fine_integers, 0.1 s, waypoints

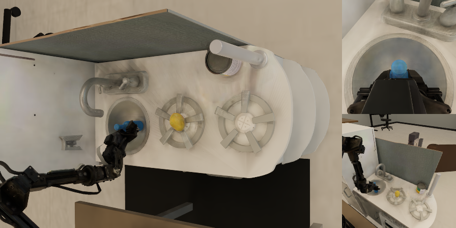R 302 152 -5, 66 26 -70, 38 -93 1, 30. Camera 354 -496 748, -1 56 -83, 0 -83 -56
30192,15228,-538,-27211,-5342,-11419,3047

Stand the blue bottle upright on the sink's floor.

30192,15028,-738,-27203,-5372,-11413,5588
